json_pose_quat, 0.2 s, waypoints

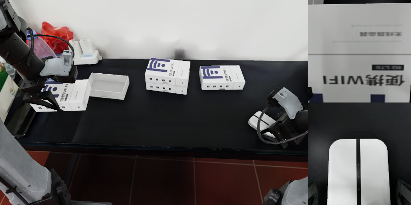R 265 -304 21, 41 39 -82, 70 -72 1, 83. L 289 299 116, 6 -25 -97, -100 -7 -4, 86. Camera -88 -4 548, 63 6 -77, 6 -100 -3
{"right": {"position": [0.265, -0.304, 0.021], "rotation": [0.109, -0.884, -0.360, -0.277], "gripper": 0.083}, "left": {"position": [0.289, 0.299, 0.116], "rotation": [0.074, 0.724, -0.677, 0.109], "gripper": 0.086}}

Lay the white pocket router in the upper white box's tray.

{"right": {"gripper": 0.075}, "left": {"gripper": 0.074}}
